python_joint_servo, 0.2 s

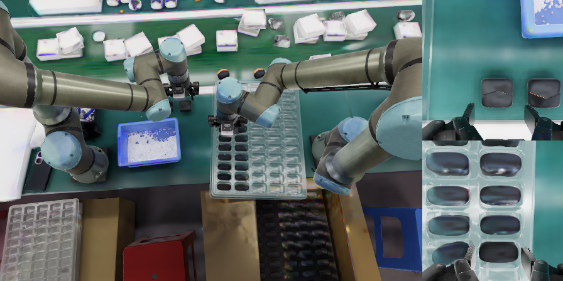R joints 148 -85 131 -136 -91 63, 107 -69 48, 0 1 -100, 9 100 1, 60. L joints 16 -82 125 -134 -90 -73, 253 97 55, 0 1 -100, 0 100 1, 67. Camera -270 -2 1022, 32 0 -95, -6 -100 -1
right.servo_j([2.580, -1.482, 2.278, -2.373, -1.580, 1.106])
right.gripper.move(0.060)
left.servo_j([0.285, -1.429, 2.181, -2.333, -1.575, -1.269])
left.gripper.move(0.067)

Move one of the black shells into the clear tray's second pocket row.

right.gripper.move(0.021)
